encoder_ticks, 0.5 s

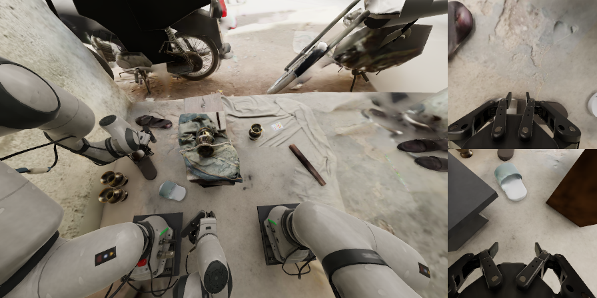R joints -29 -52 147 -136 122 177 -35, 31 99 87, 33 23 -91, 64 -77 4, 89. L joints 17 39 -1 -134 -8 173 78, 458 441 63, 1 -3 -100, -82 -58 1, 40. Camera 97 5 864, 40 -7 -91, -7 -100 5
1723,1459,3716,497,3440,4067,1653,89,2242,2492,2039,519,1962,4018,2932,40

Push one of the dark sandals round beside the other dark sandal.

1723,1459,3716,498,3440,4068,1653,89,2074,2401,2235,393,2010,3980,2836,40
